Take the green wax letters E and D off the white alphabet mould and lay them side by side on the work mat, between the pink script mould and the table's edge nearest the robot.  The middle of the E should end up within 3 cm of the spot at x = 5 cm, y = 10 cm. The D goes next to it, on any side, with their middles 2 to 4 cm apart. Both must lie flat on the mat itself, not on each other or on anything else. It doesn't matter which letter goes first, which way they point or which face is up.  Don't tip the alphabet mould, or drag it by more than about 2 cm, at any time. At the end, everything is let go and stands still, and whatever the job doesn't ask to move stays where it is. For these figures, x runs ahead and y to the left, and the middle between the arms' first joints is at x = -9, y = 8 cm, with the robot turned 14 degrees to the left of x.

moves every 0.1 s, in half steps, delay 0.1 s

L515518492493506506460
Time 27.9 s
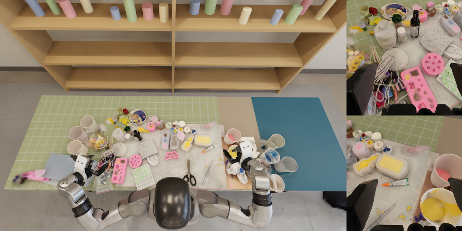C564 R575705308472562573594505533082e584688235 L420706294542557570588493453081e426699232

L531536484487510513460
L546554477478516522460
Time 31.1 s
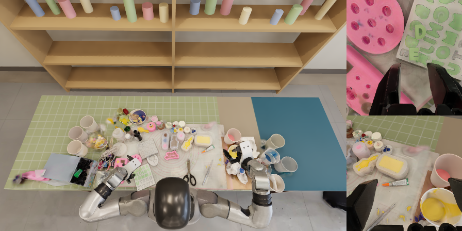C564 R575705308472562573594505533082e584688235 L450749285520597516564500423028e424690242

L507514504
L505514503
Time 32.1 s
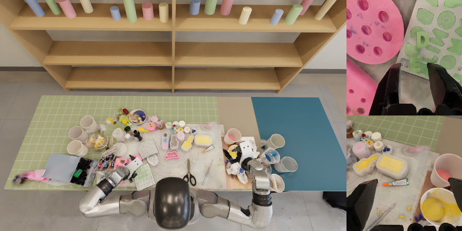C564 R575705308472562573594505533082e584688235 L451753286520597516565499424028e424689246

hold
L500500500500500500479
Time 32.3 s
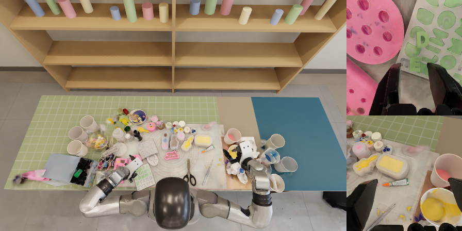C564 R575705308472562573594505533082e584688235 L451753286520597516565499424028e424689246

L500500500500500500479
L500500500500500500489
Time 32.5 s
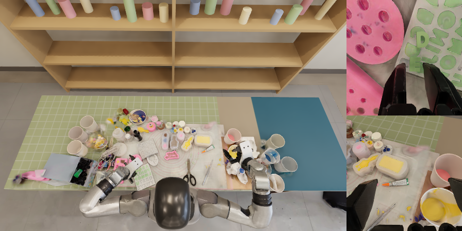C564 R575705308472562573594505533082e584688235 L451753286520597516565499424014e424689246

hold
hold
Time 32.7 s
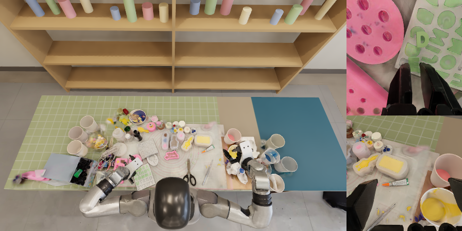C564 R575705308472562573594505533082e584688235 L451753286520597515565499424010e424689246

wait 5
L502488501
L503476503
L505458505
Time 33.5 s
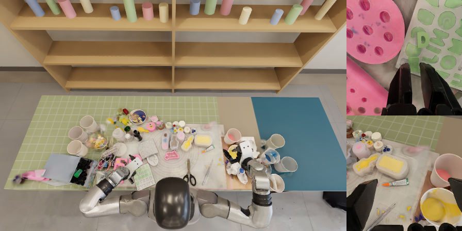C564 R575705308472562573594505533082e584688235 L451752287520597516565499424010e424689246

L507450504
L507452503
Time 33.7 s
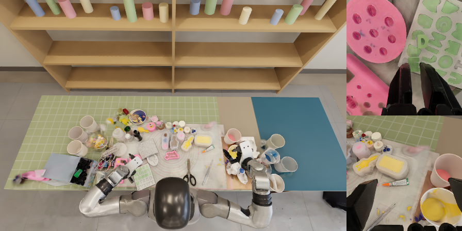C564 R575705308472562573594505533082e584688235 L452749287520597516565500424010e424689246

L504460501
L504476499
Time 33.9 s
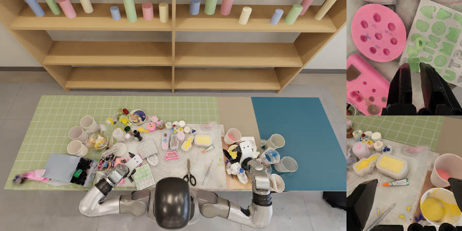C564 R575705308472562573594505533082e584688235 L452745288520597516565500424010e424689246

L502490500
hold
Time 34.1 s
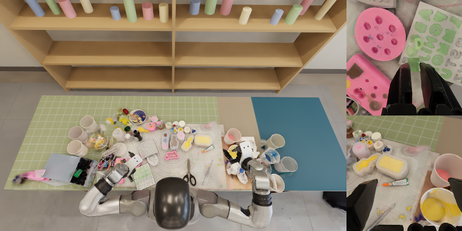C564 R575705308472562573594505533082e584688235 L453743288520597516565499424010e424689246

hold
hold
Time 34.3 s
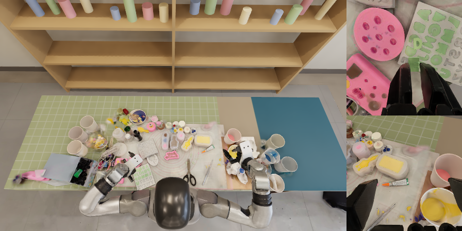C564 R575705308472562573594505533082e584688235 L453743288520597516565499424011e424689246

hold
Le500502498
L500500502501500498490e500504498
L502502501501498496490e499508496
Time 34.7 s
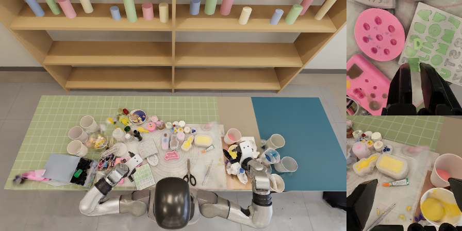C564 R575705308472562573594505533082e584688235 L453743288520597516565499424010e424689246

L505504503503496493504e499514494
L508506506504494491500e497518497
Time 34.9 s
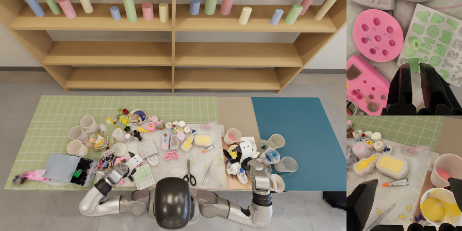C564 R575705308472562573594505533082e584688235 L453743288522596516565498424010e424690246

L512510505501492487500e497524497
L516512507501492485490e498528499
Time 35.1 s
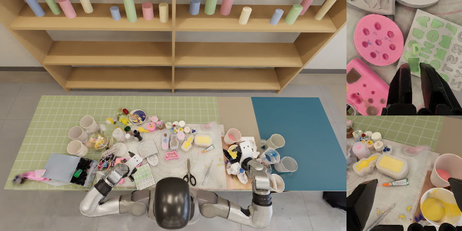C564 R575705308472562573594505533082e584688235 L454743289525595518566497425010e424691246

L523514509502492481490e498534500
L530516505499494478504e499538502
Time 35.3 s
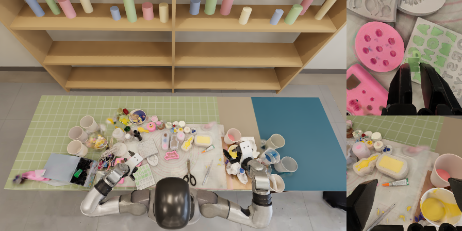C564 R575705308472562573594505533082e584688235 L456743290529593521567496426010e424694246

L539516509500496475500e499542506
L548514511500500473500e501544514
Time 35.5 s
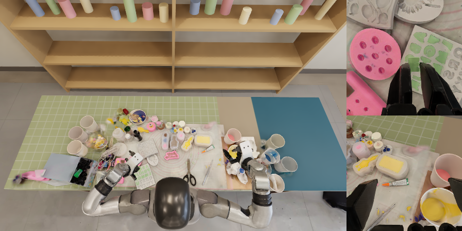C564 R575705308472562573594505533082e584688235 L459744291535591523568492427010e424698246

L558516511497504472490e505548521
L566514511497508470490e507548529
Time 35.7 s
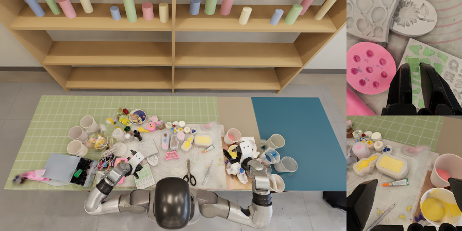C564 R575705308472562573594505533082e584688235 L463745293542587524567488427010e424702248

L576512509497514470504e511548537
L583508505497518470500e514546544
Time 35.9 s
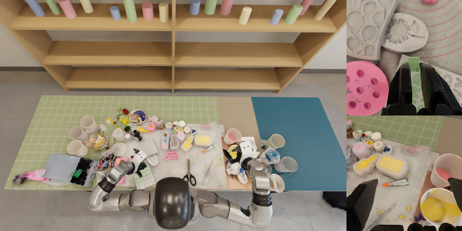C564 R575705308472562573594505533082e584688235 L469745295551583523563482424010e425706251

L592502505498524474500e519544553
L595500500496528476490e523538562
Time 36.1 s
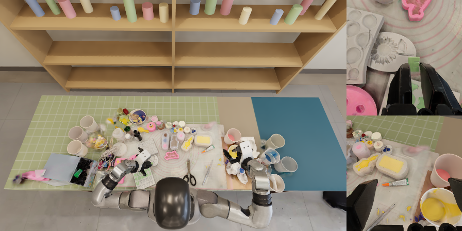C564 R575705308472562573594505533082e584688235 L477745297560578521557478421010e426710255

L600496489497534480490e527532570
L598498479496540484504e531524571
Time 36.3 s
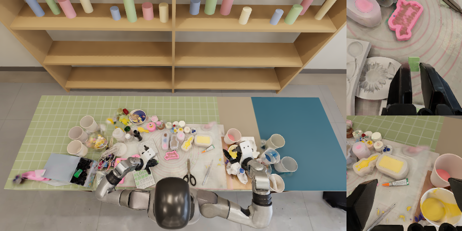C564 R575705308472562573594505533082e584688235 L486744298567573516548475416010e428714261

L596494471500544490500e536514576
L591496466501546496500e541504577
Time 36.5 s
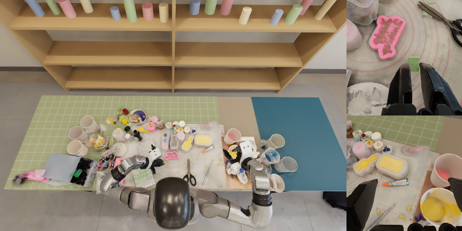C564 R575705308472562573594505533082e584688235 L494743297572569508536474410010e431715267

L581498460502548501490e545496578
L571502454503550505490e549486575
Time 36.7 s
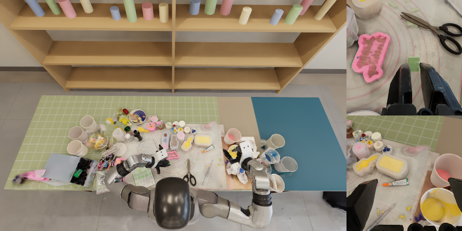C564 R575705308472562573594505533082e584688235 L503741295573568500523475406010e435716274

L559508453505550513504e550478570
L547514454510548518500e551468566
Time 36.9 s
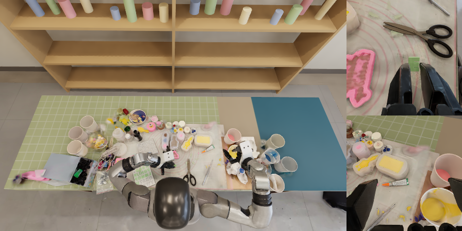C564 R575705308472562573594505533082e584688235 L509741291571570490509478403010e439714281

L533518457513546522490e553462559
L519524460514542525490e551458552
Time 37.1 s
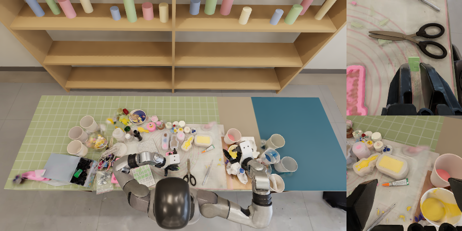C564 R575705308472562573594505533082e584688235 L513742288565574483495482402011e444711287

L509524469515538527504e552454545
L498526476517536529500e550452538
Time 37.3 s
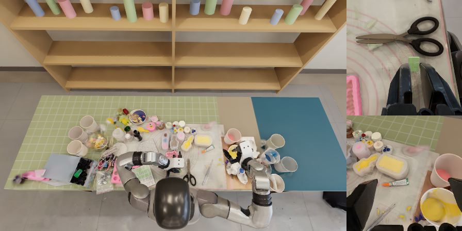C564 R575705308472562573594505533082e584688235 L515743285557579480484487402010e448707291

L490528484518532531490e546452530
L484526493520528530490e545454524
